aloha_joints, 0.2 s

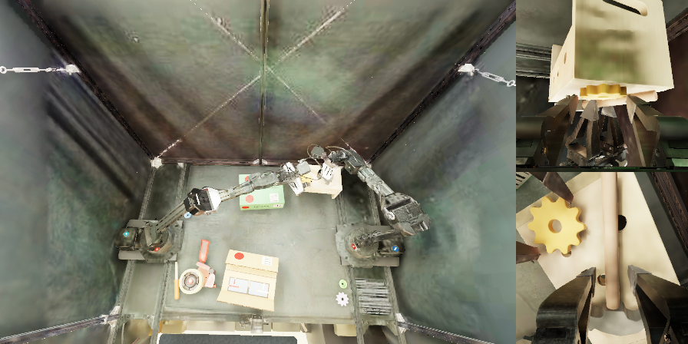R joints -69 -4 24 16 61 -46, 314 -292 145, 7 27 -96, 87 -49 -8, 31. L joints 23 50 -46 -1 30 1, 286 -219 148, 31 -75 -58, 93 37 2, 54. Camera -175 8 1137, 44 0 -90, 2 -100 1
[0.395, 0.879, -0.800, -0.012, 0.523, 0.020, 0.98, -1.210, -0.068, 0.412, 0.282, 1.062, -0.796, 0.57]

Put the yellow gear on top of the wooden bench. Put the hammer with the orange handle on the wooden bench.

[0.394, 0.871, -0.793, -0.015, 0.522, 0.021, 1.00, -1.210, -0.067, 0.413, 0.282, 1.062, -0.795, 0.58]
